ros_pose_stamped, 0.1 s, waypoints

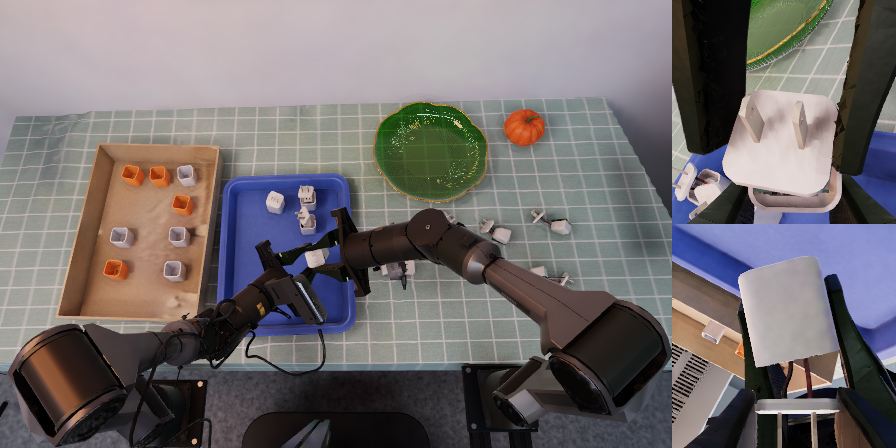R 226 19 154, 9 77 -63, -88 -24 -42, 30. L 241 37 109, 65 -63 -42, -74 -43 -52, 31. Camera -3 -2 900, 36 -1 -93, -4 -100 0
right_pose: {position: {x: 0.2257, y: 0.0190, z: 0.1543}, orientation: {x: -0.766, y: 0.479, z: 0.184, w: 0.387}}
right_gripper: {position: 0.0295}
left_pose: {position: {x: 0.2413, y: 0.0367, z: 0.1090}, orientation: {x: 0.651, y: -0.534, z: 0.538, w: 0.045}}
left_gripper: {position: 0.0306}

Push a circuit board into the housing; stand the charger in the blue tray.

right_pose: {position: {x: 0.2277, y: 0.0180, z: 0.1502}, orientation: {x: -0.763, y: 0.484, z: 0.186, w: 0.386}}
right_gripper: {position: 0.0418}
left_pose: {position: {x: 0.2384, y: 0.0361, z: 0.1087}, orientation: {x: 0.649, y: -0.534, z: 0.540, w: 0.045}}
left_gripper: {position: 0.0000}
